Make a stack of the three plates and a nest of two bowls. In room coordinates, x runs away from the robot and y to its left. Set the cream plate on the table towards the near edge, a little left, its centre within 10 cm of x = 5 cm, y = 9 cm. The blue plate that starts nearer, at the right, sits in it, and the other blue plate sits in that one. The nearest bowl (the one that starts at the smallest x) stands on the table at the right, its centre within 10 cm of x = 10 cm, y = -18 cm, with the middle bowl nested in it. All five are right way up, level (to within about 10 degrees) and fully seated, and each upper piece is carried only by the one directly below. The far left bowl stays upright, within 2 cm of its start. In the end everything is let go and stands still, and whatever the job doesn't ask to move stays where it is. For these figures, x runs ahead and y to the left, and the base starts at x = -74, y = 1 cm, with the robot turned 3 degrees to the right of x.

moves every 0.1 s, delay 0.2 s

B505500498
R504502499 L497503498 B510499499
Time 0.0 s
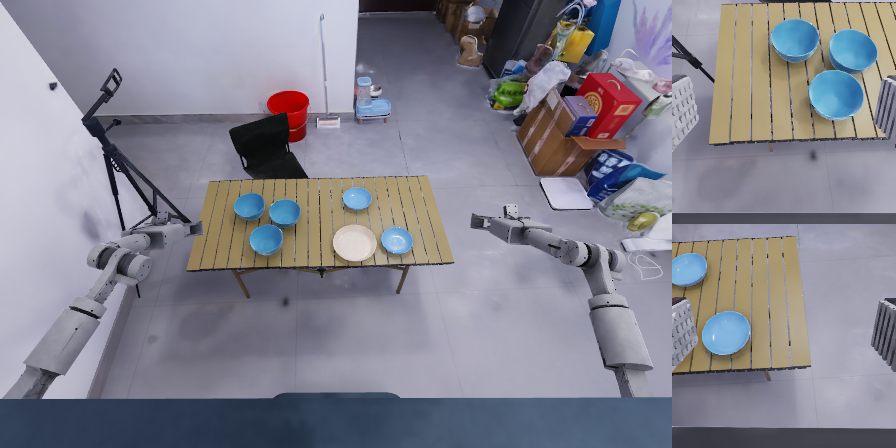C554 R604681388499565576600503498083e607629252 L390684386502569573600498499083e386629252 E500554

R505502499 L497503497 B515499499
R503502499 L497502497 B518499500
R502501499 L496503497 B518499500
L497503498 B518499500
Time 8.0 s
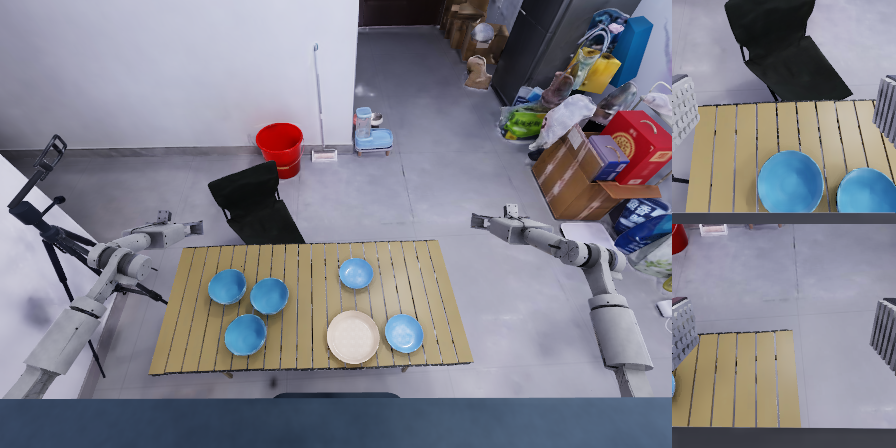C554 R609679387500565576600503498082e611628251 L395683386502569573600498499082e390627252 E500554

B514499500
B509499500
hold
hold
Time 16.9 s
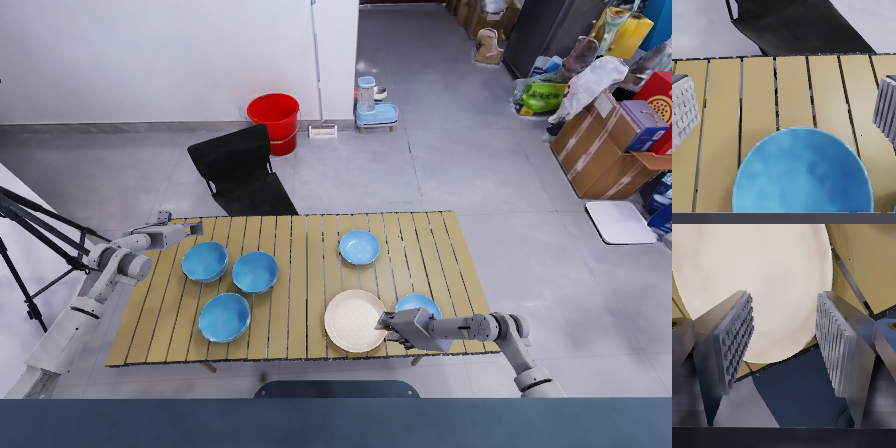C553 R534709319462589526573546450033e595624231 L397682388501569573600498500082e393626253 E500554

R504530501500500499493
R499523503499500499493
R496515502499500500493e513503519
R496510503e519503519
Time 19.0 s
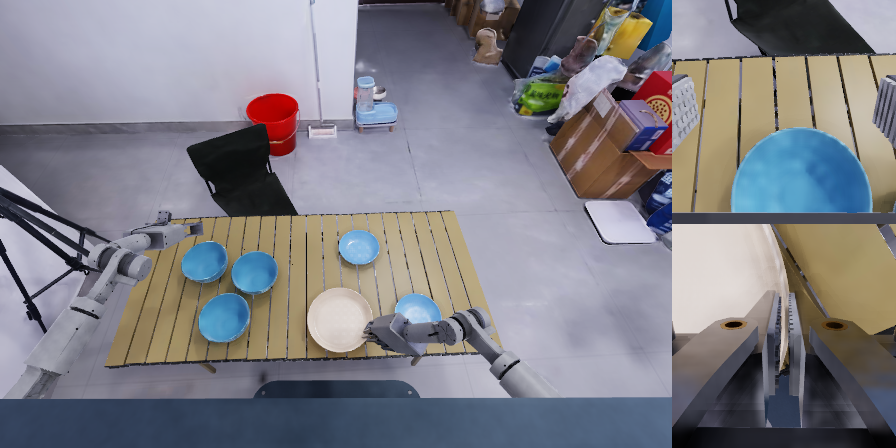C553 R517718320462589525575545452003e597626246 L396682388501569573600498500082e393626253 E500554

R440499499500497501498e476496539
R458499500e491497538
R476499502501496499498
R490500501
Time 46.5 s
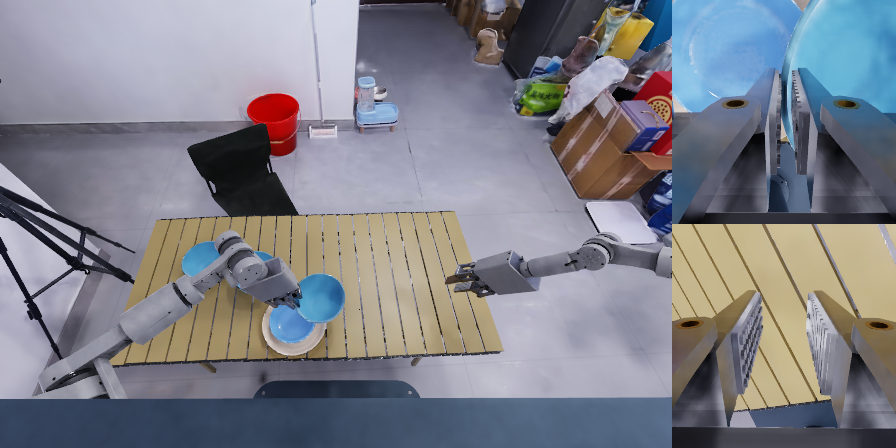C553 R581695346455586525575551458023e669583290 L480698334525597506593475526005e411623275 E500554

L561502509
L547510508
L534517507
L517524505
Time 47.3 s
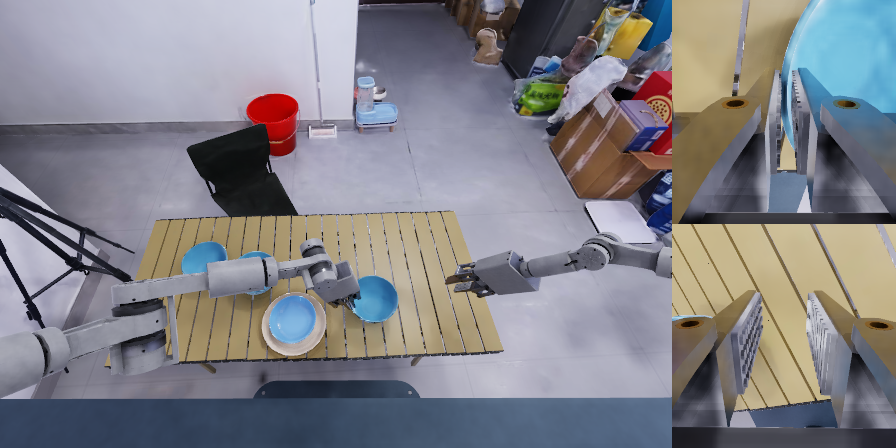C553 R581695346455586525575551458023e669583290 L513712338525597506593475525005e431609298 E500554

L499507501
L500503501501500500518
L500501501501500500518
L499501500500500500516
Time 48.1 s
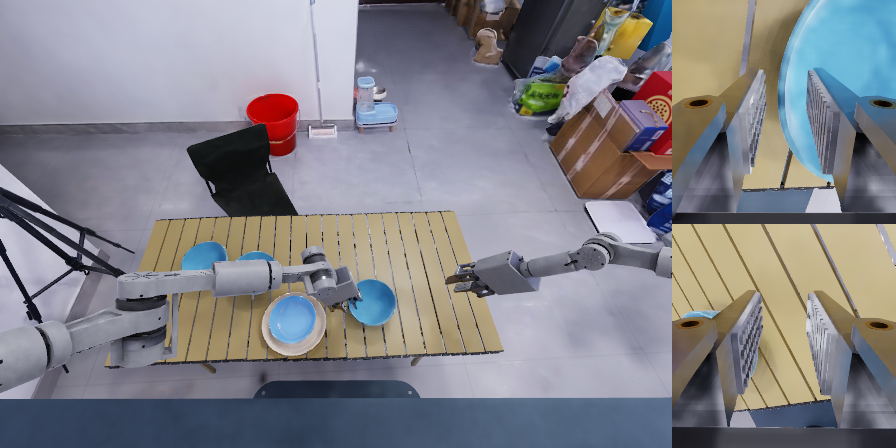C553 R581695346455586525575551458023e669583290 L513715338525597507593474525021e431607300 E500554

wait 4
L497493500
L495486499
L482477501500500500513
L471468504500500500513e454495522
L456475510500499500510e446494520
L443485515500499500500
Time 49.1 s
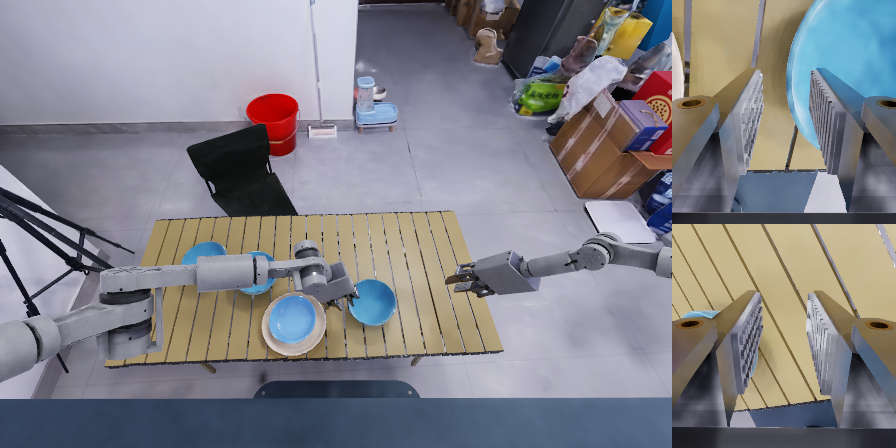C553 R581695346455586525575551458023e669583290 L506705338525597507593474526031e420607303 E500554

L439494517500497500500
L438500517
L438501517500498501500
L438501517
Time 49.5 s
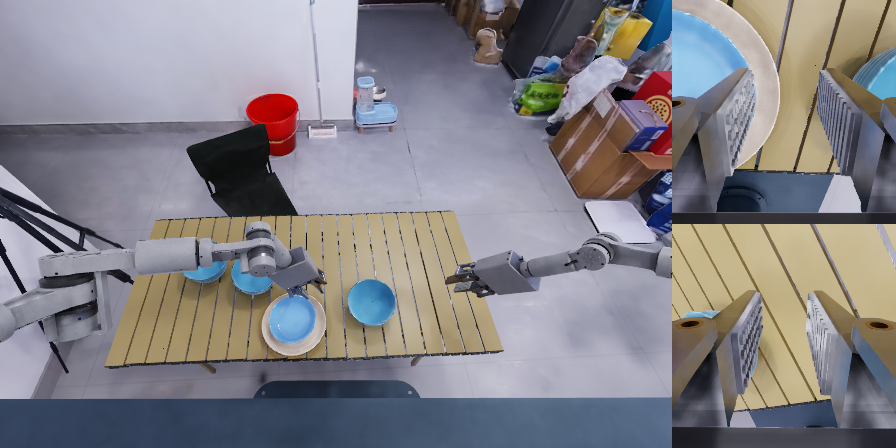C553 R581695346455586525575551458023e669583290 L482701345525597508593474527033e397606307 E500554

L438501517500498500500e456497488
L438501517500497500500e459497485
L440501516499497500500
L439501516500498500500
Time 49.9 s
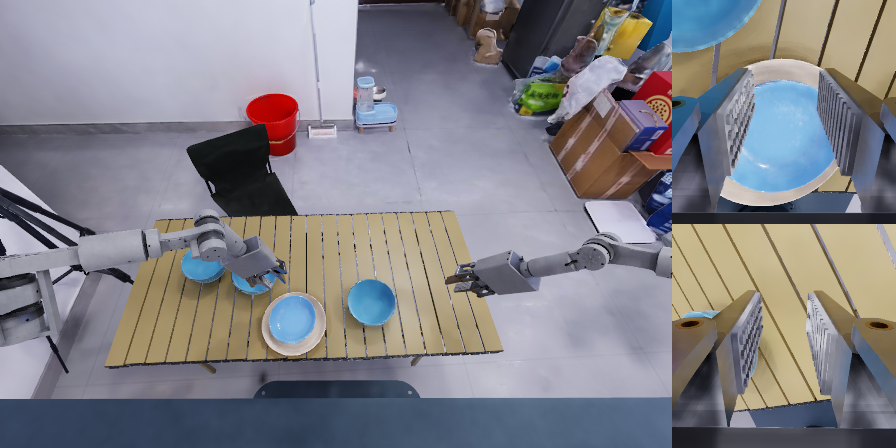C553 R581695346455586525575551458023e669583290 L456701352524597508592474530033e378603304 E500554

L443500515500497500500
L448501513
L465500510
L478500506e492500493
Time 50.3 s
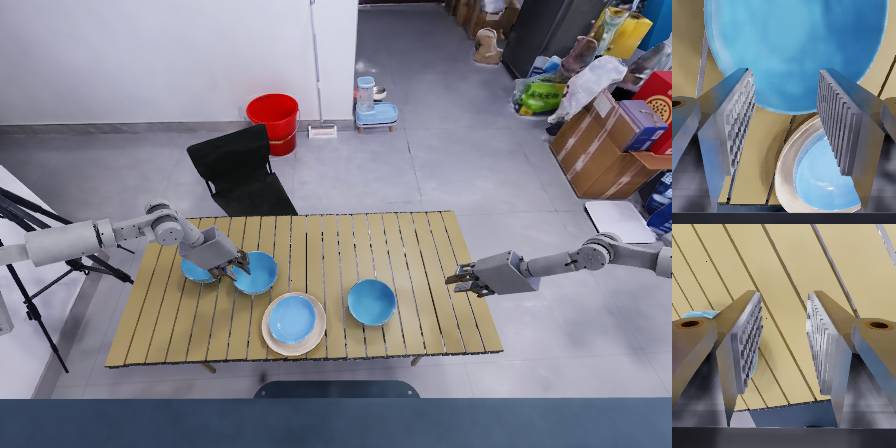C553 R581695346455586525575551458023e669583290 L432701358525597508591474532033e365599301 E500554

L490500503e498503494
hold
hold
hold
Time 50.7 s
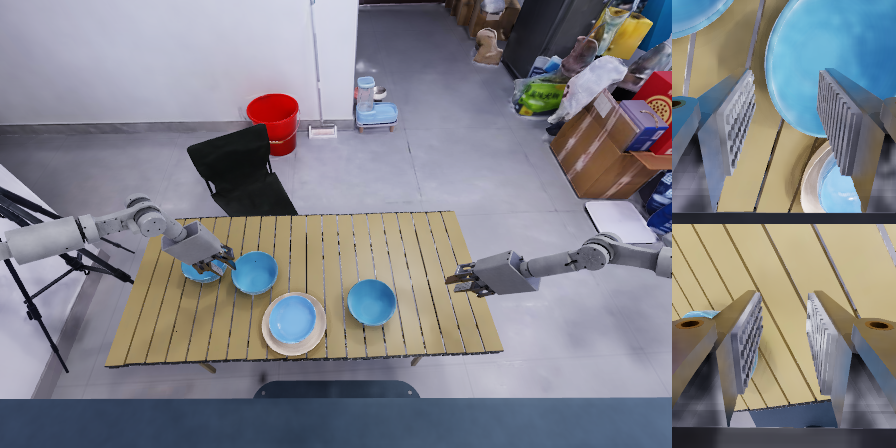C553 R581695346455586525575551458023e669583290 L426701360524597509591474533033e362598299 E500554

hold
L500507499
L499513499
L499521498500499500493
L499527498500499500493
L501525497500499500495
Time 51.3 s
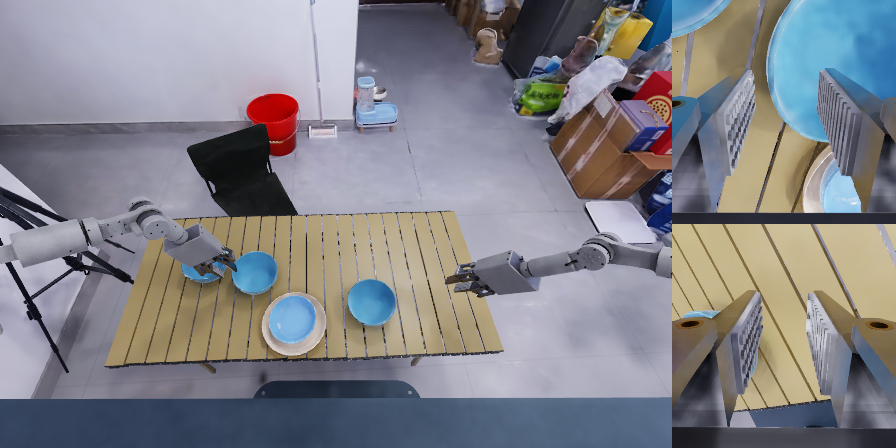C553 R581695346455586525575551458023e669583290 L426706360525596509590474534032e364600298 E500554

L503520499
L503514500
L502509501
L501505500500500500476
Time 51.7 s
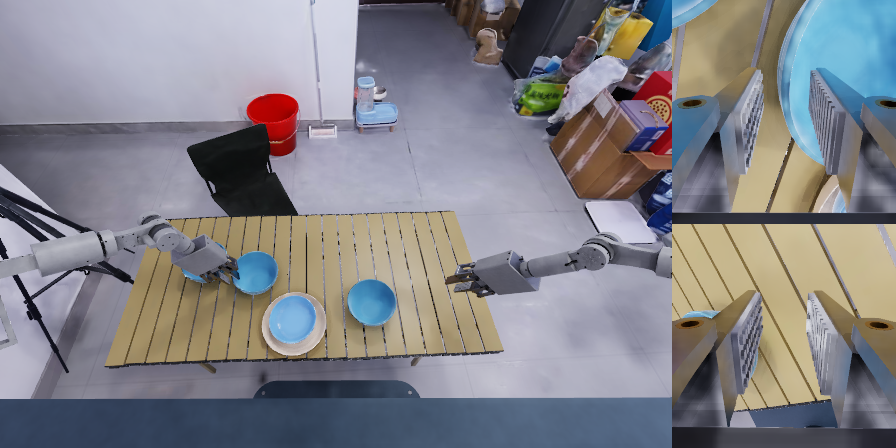C553 R581695346455586525575551458023e669583290 L426715360524597509590474534024e367603297 E500554

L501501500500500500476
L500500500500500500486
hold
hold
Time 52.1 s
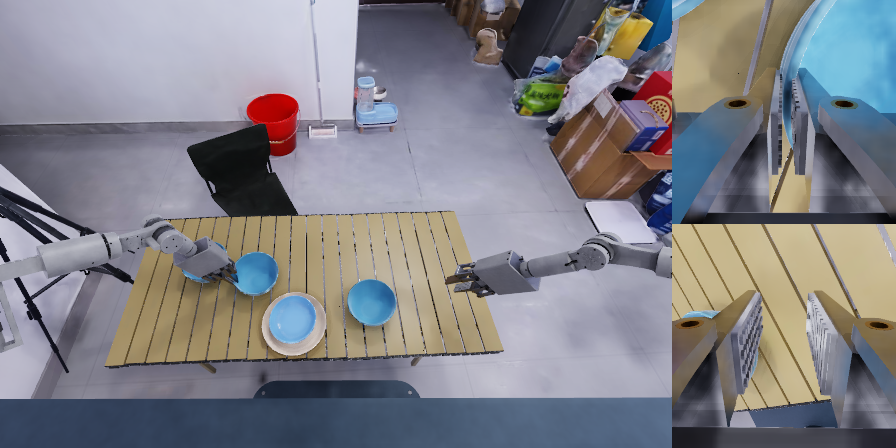C553 R581695346455586525575551458023e669583290 L427716360525596509590474534004e369604297 E500554

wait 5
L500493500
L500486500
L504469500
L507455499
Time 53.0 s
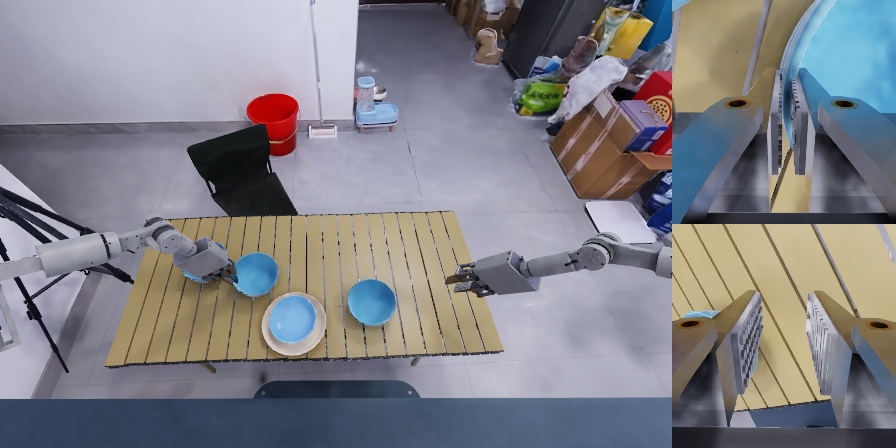C553 R581695346455586525575551458023e669583290 L427713359524597509590474534004e367602298 E500554

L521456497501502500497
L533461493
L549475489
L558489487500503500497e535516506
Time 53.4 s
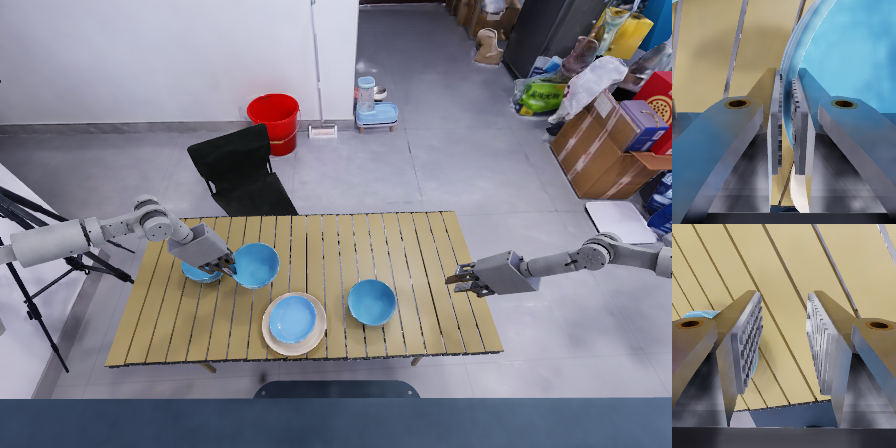C553 R581695346455586525575551458023e669583290 L435695357524597509591475534004e366600300 E500554

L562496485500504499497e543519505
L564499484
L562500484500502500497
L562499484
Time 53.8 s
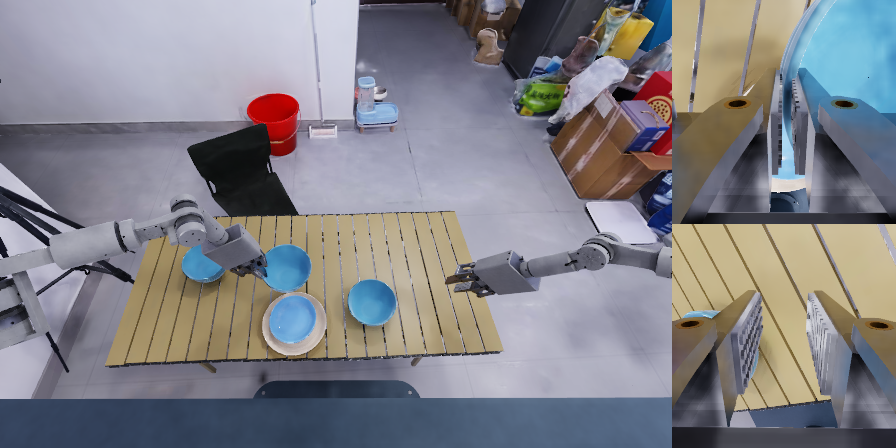C553 R581695346455586525575551458023e669583290 L460692351525597508591474531004e380605303 E500554

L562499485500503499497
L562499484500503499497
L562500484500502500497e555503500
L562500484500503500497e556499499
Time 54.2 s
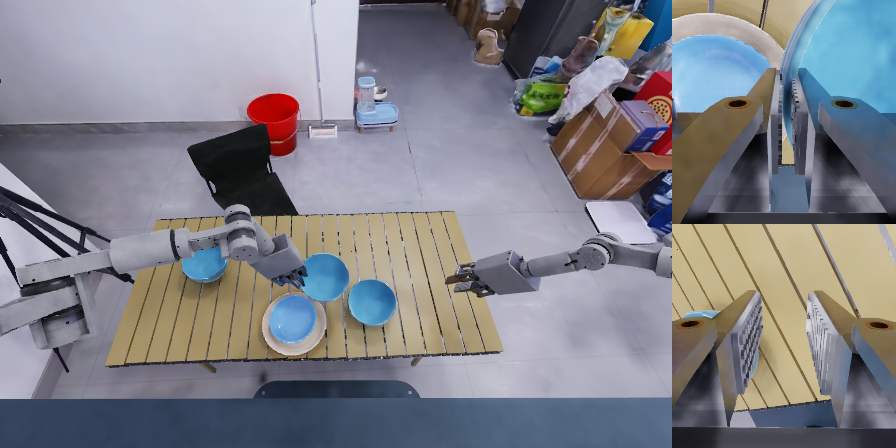C553 R581695346455586525575551458023e669583290 L486693344524597507593475528004e401607305 E500554

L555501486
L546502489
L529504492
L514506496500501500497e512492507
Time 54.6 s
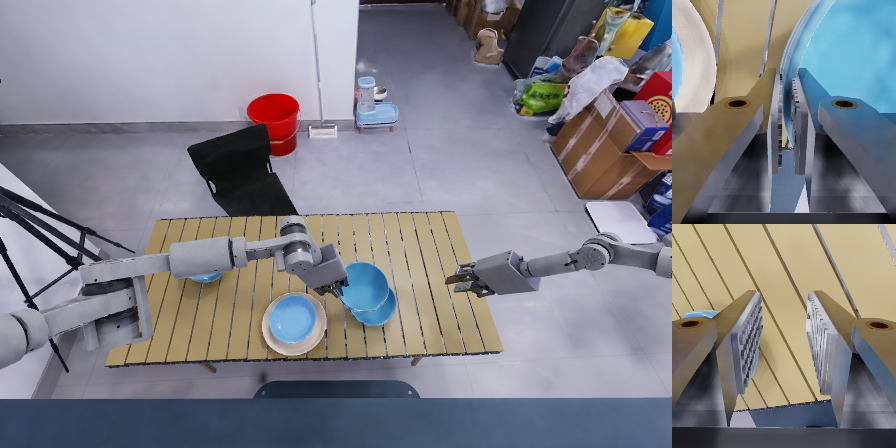C553 R581695346455586525575551458023e669583290 L509694339524597507593475526004e419607305 E500554

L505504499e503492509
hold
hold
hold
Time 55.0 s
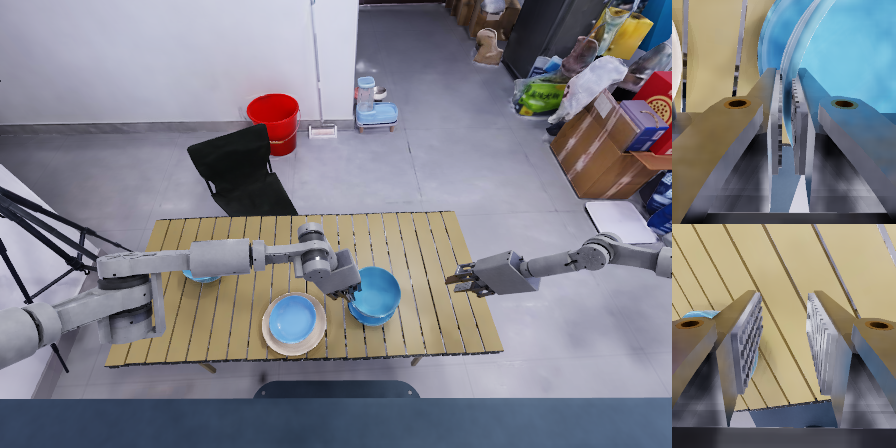C553 R581695346455586525575551458023e669583290 L513695337525597506594475525004e425605306 E500554

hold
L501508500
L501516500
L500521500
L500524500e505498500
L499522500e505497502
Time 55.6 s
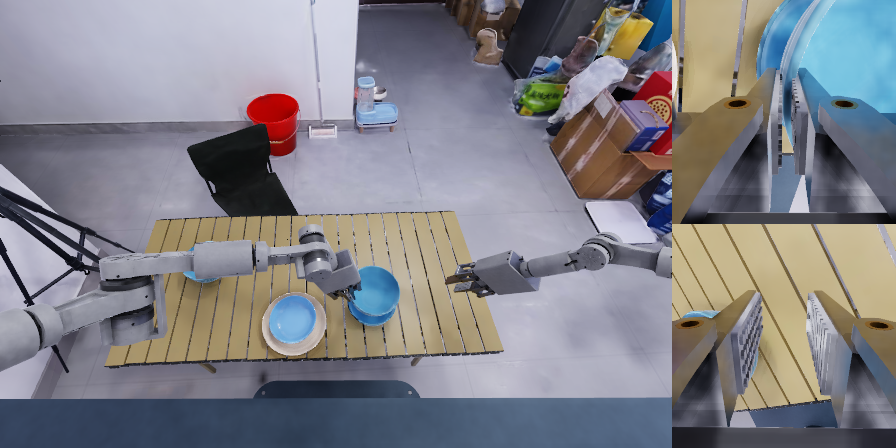C553 R581695346455586525575551458023e669583290 L513700339525597507593474525004e426605306 E500554

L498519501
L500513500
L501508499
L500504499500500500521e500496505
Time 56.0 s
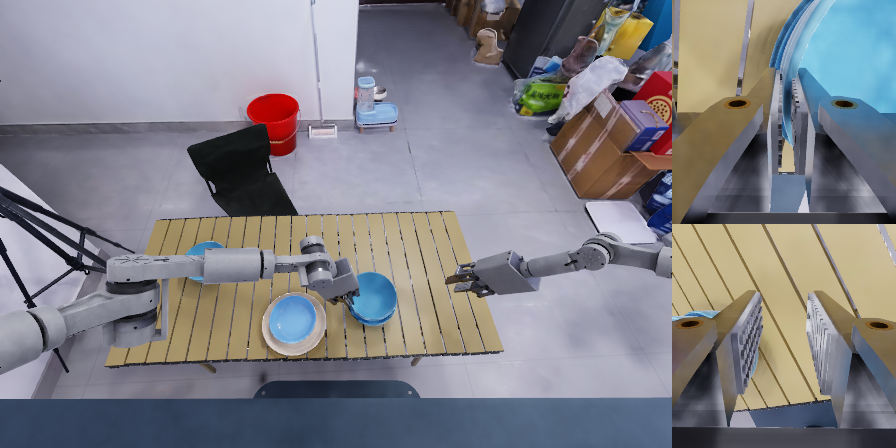C553 R581695346455586525575551458023e669583290 L513708339525597507593474525004e429605305 E500554

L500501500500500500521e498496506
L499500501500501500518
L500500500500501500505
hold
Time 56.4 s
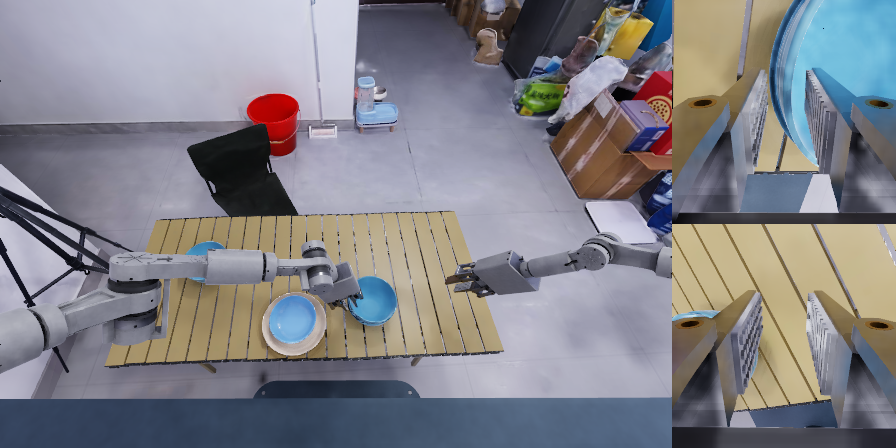C553 R581695346455586525575551458023e669583290 L513709338525597506593474525021e429604305 E500554

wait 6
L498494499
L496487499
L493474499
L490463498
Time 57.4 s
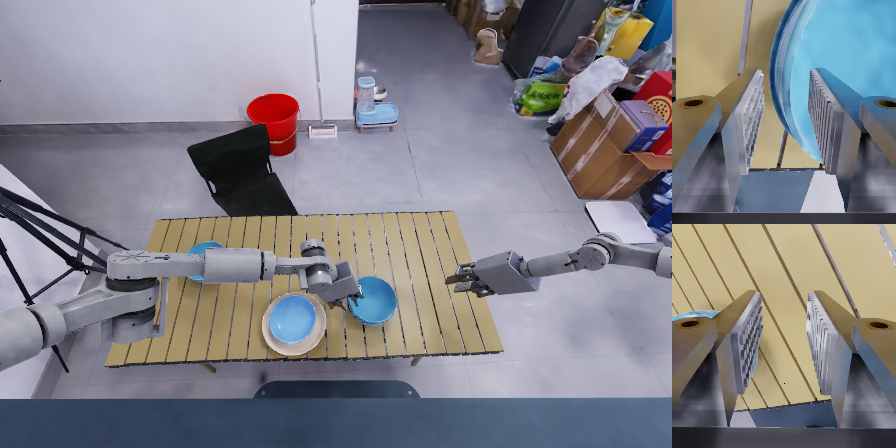C553 R581695346455586525575551458023e669583290 L512707337525597506594475524023e426603307 E500554

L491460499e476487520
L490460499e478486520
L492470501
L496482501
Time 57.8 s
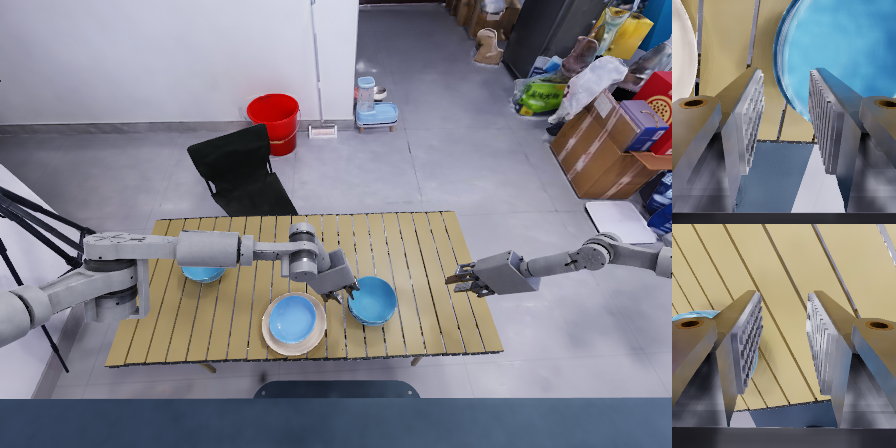C553 R581695346455586525575551458023e669583290 L509692336525597506593474525023e419600313 E500554

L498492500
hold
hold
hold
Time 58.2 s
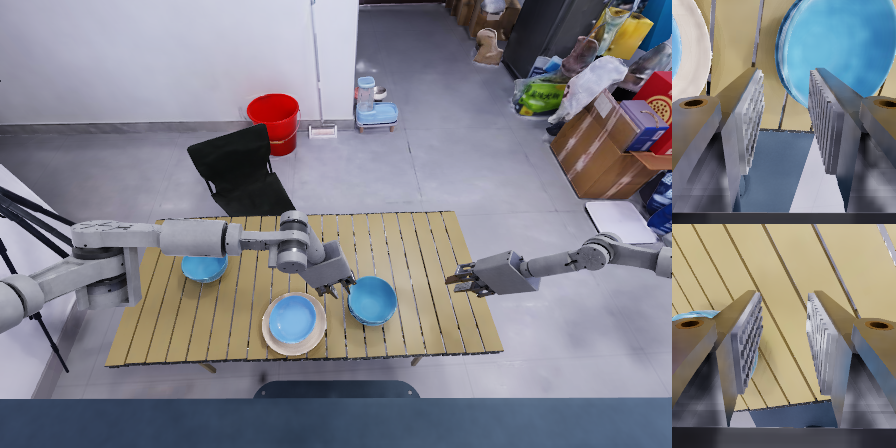C553 R581695346455586525575551458023e669583290 L507685336525597506594474524023e415598316 E500554

hold
hold
hold
hold
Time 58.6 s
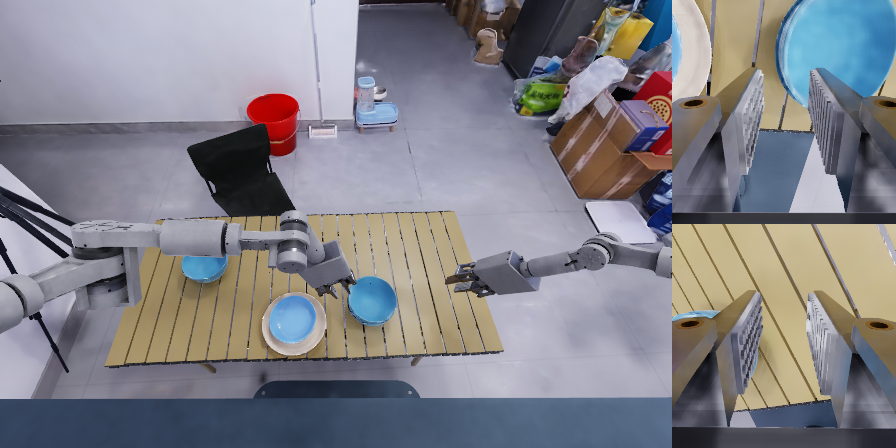C553 R581695346455586525575551458023e669583290 L507685336525597506594474524023e415598316 E500554

hold
hold
hold
hold
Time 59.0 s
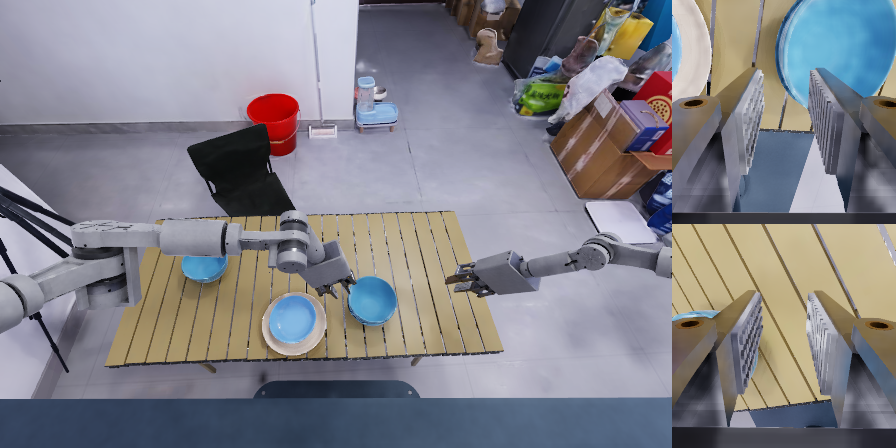C553 R581695346455586525575551458023e669583290 L507685336525597506594474524023e415598316 E500554

hold
hold
